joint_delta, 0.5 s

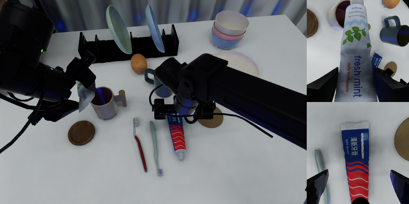R joints 33 113 96 -65 6 41, 348 -104 87, 18 -2 -98, -13 -99 -1, 86. L joints -22 94 105 -73 9 -59, 341 132 247, 32 -32 -89, 47 -76 44, 47. Camera 82 15 598, 54 -7 -84, -14 -99 0

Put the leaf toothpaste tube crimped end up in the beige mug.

R502500501495497499502 L638685721398774200455
